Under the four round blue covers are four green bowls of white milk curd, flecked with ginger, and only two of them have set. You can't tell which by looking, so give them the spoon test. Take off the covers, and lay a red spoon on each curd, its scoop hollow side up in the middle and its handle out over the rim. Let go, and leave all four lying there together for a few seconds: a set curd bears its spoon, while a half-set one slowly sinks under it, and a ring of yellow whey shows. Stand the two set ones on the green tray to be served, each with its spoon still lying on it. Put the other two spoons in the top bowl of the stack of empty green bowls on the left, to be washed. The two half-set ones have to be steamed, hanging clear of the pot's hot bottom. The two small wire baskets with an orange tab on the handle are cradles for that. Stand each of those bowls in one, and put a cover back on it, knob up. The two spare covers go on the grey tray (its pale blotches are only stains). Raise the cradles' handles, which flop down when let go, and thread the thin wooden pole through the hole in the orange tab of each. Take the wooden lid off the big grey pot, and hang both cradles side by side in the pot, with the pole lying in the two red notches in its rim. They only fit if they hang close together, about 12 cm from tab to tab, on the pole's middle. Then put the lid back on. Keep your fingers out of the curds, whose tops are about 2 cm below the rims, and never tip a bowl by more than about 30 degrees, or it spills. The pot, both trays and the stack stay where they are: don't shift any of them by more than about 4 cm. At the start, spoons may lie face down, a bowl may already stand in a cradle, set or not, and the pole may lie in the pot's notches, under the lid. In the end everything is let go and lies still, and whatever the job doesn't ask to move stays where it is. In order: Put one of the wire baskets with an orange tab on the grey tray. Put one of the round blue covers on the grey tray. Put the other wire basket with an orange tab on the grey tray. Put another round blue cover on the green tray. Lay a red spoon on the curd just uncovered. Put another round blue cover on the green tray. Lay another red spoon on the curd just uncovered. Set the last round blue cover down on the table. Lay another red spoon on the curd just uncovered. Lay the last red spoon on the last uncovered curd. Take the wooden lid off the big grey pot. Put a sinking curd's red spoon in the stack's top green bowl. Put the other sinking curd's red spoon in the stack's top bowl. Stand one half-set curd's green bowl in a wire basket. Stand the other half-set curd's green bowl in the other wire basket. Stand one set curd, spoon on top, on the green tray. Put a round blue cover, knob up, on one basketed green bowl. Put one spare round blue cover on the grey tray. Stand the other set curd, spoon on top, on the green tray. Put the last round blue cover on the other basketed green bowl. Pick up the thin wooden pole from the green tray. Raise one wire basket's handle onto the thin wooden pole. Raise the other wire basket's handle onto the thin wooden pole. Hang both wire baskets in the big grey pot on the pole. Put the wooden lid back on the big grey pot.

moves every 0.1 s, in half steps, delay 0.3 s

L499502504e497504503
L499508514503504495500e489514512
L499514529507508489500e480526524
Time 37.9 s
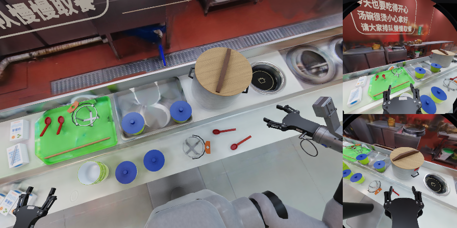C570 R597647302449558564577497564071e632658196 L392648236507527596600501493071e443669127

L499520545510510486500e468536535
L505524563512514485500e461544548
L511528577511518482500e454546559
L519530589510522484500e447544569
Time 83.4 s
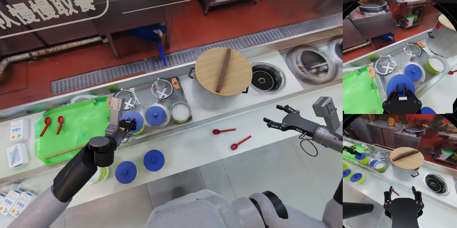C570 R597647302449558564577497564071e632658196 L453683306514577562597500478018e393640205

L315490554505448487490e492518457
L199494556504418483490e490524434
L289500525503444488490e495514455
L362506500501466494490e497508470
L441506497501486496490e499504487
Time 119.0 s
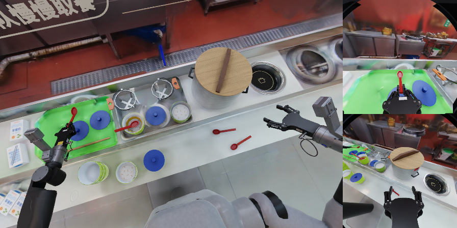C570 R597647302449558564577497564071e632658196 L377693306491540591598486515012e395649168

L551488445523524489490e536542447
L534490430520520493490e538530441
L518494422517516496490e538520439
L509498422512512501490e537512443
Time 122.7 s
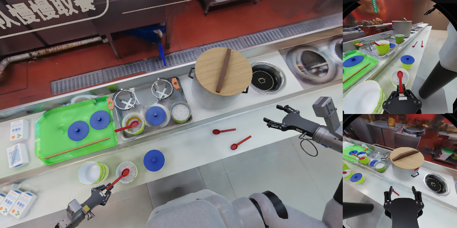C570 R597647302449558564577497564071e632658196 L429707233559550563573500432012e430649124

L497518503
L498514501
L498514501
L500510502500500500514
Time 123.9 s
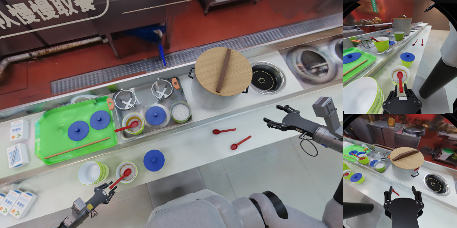C570 R597647302449558564577497564071e632658196 L430714234559550563573500432024e429652125

L484480483
L487486484
L487486484
L488482483
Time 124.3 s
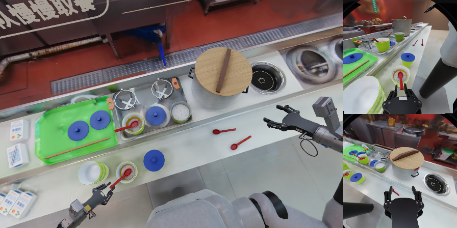C570 R597647302449558564577497564071e632658196 L428712233559550564573501432024e430652125

L484480482
L489486487
L495496495
hold
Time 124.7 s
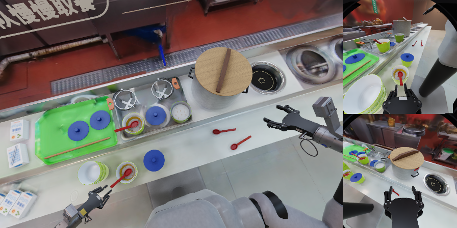C570 R597647302449558564577497564071e632658196 L425708230559550564573501432024e432651124

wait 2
R500502500e500502500
R498512501498498501500e500504502
R491524504497496503500e498510501
R486536507495494505500e495516503
R482548508494494507500e493520504
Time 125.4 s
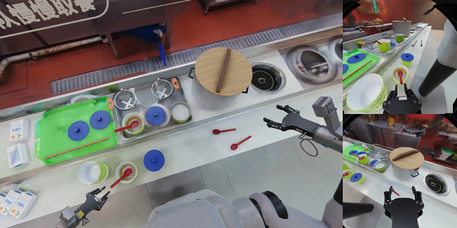C570 R597648302449558563576497564071e632658197 L424707229559550564573501432024e432650123

R473558508494492509500e493526504
R466566506492488508500e490530508
R456572503491486510500e489532512
R444576502491484512500e487534511
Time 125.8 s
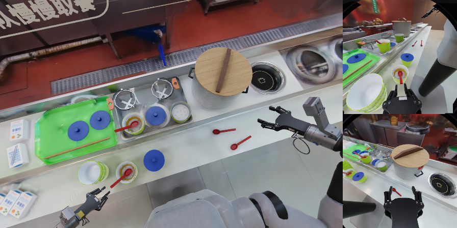C570 R593656303444558559574503567071e631661197 L424707228559550564573501432024e432650123

R432580499491482512500e486536513
R421580494491478512500e485538517
R410578490492476515500e483540518
R399572483492474515500e481542520
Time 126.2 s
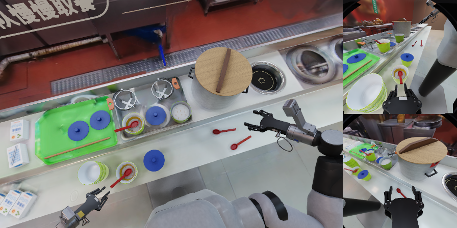C570 R584671304435557549566512574071e629667199 L424707228559550564573501432024e432650123

R392568477494472515500e480542522
R384560469496470516500e480540524
R380554461496470516500e479538526
R377544455496468516500e479538528
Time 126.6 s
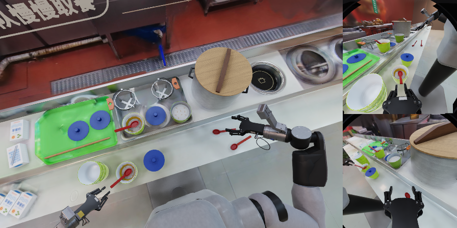C570 R566687301423554534551521583071e625675203 L424707228559550564573501432024e432650123

R379536449498466516500e478536530
R382528443498466516500e478532530
R389522441499468514500e479530528
R398516439501470513500e479528526
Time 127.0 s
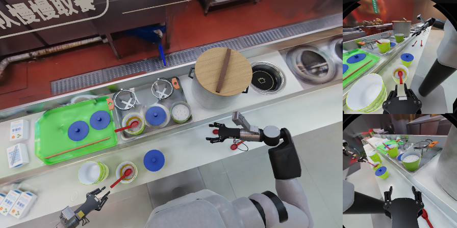C570 R542698293412546514530528591071e621682208 L424707228559550564573501432024e432650123

R406510439503472513500e480524524
R417504438503474511500e480520522
R428500443501476511500e482518520
R440498450502480509500e485514517
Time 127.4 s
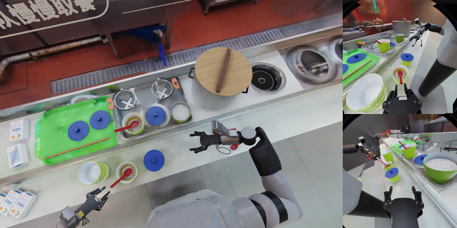C570 R521702281408538494506530595071e617687213 L424707228559550564573501432024e432650123

R455500460502484507500e488512514
R467498469503488505500e491508510
R480498481501494504500e495504505
R492498492e498502501
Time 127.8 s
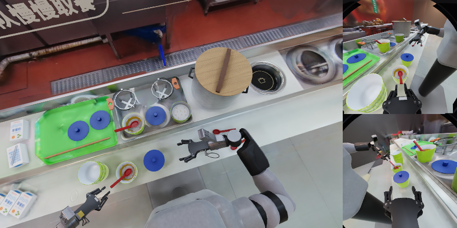C570 R508703270407532480490529595071e614691217 L424707228559550564573501432024e432650123

R497498497
hold
hold
hold
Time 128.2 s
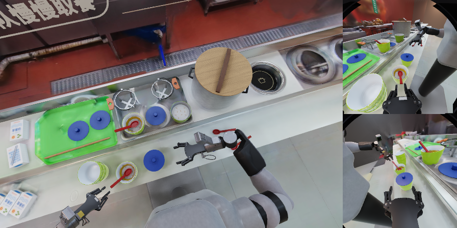C570 R505703267408530477486528595071e613692219 L424707228559550564573501432024e432650123

R486502499504496501500e494506509
R457514499516492500500e476518529
R424526499529484501500e459530549
R403526494534478503500e445534564
R405518491535478501500e446528565
R432508491527484501500e462518546
R470500497512492503500e482506522
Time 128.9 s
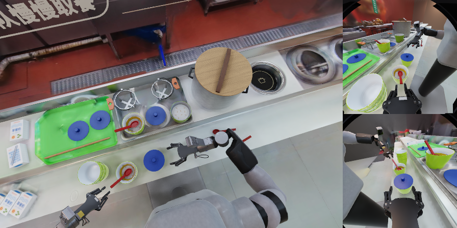C570 R494707266410534475478514597071e608695224 L424707228559550564573501432024e432650123

R494500500
hold
hold
hold
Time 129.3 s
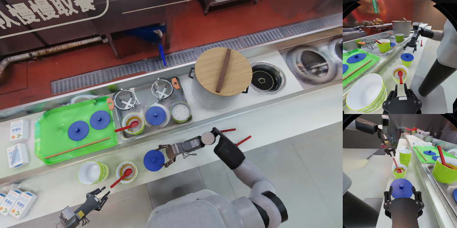C570 R483709265412537472469500595071e602698232 L424707228559550564573501432024e432650123

R490510498500500498470
R483516494500500498470
R480516491500500500480
R485512494500500500495e505494512
R485510494e508492517
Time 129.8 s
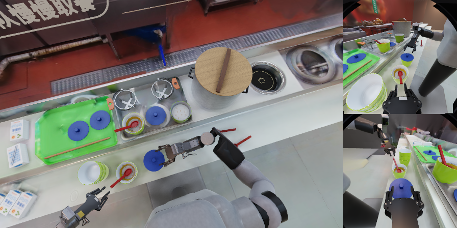C570 R482710265412538472469500595053e601699232 L424707228559550564573501432024e432650123

R489514495
R487514495
R486512497
R490508498
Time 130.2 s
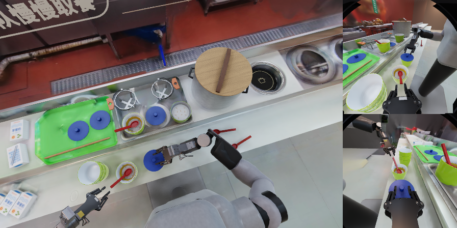C570 R479712263412538472469500595040e601698234 L424707228559550564573501432024e432650123

R490506498
R490508498
R488508497
R490508498
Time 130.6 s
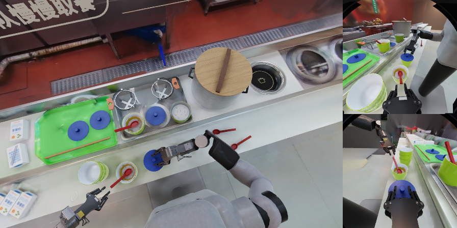C570 R477714263412538472469500595040e600699234 L424707228559550564573501432024e432650123

R494504499e502498507
R498502500500500500460e504496507
R502502500500500500460
R500502502500500500473
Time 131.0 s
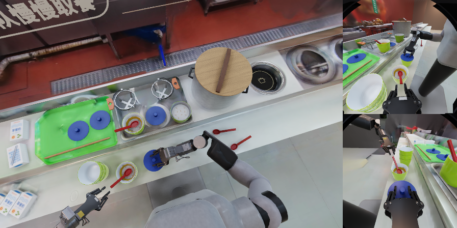C570 R475716262412538472469500595040e599700234 L424707228559550564573501432024e432650123

R500502502500500500482
R502502500500500500482
R502502500500500500482
R502492500
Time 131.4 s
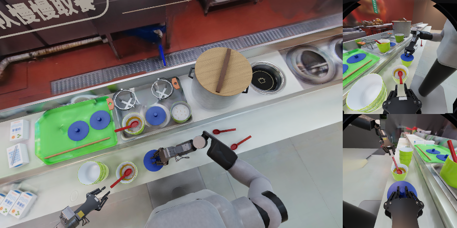C570 R475716262412537472469500595019e599699235 L424707228559550564573501432024e432650123

R502484500
R500476500
R500476502
R501484502
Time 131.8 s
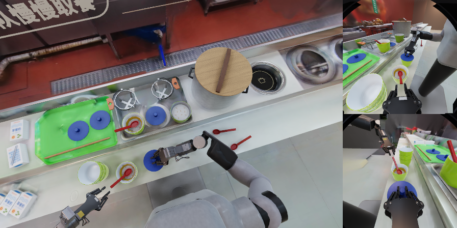C570 R475715262412537472469500595019e599699235 L424707228559550564573501432024e432650123

R501494502
hold
hold
R516498502500502502490e515494491
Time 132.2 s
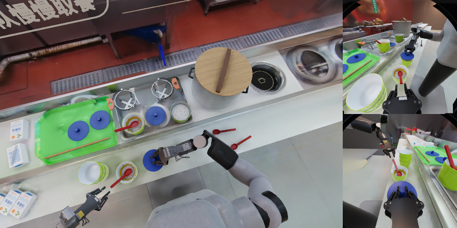C570 R474712262412537472469500595019e599699235 L424707228559550564573501432024e432650123

R548490506496506507490e547480469
R585482507497512514490e580460446
R602476505498512516490e596442438
R594474495499508512490e588434446
R564482493500506506490e558450465
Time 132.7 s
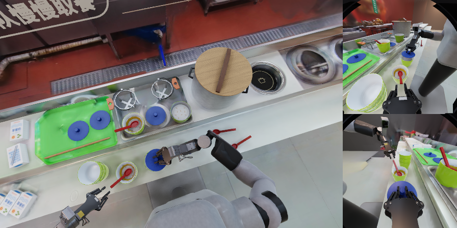C570 R480709263409532474472499596019e604696232 L424707228559550564573501432024e432650123

R529494493e527474482
R509502496
hold
hold
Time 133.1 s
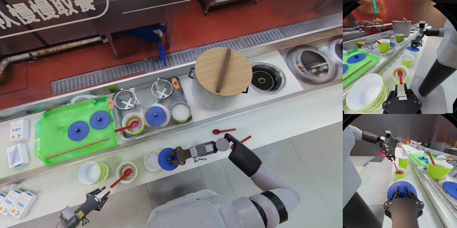C570 R495704263405524479477498597019e618687224 L424707228559550564573501432024e432650123

hold
R529532524501506496490e508492485
R605602566500522485490e522474454
R681660583497534472490e535456428
R675644557495528472490e530456439
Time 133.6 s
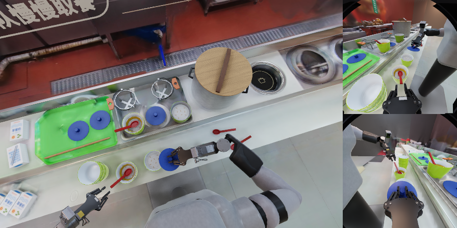C570 R496705263405524479478497598019e620685222 L424707228559550564573501432024e432650123

R593574517496514484490e516476471
R524520502
hold
hold
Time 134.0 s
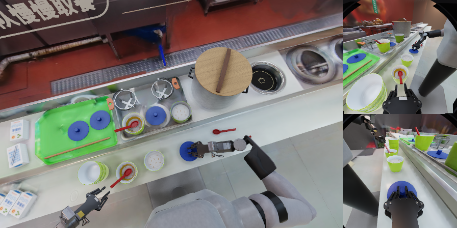C570 R524728275407537495494500600019e624680213 L424707228559550564573501432024e432650123

hold
R500512500
R500522500
R500522500
R498518500
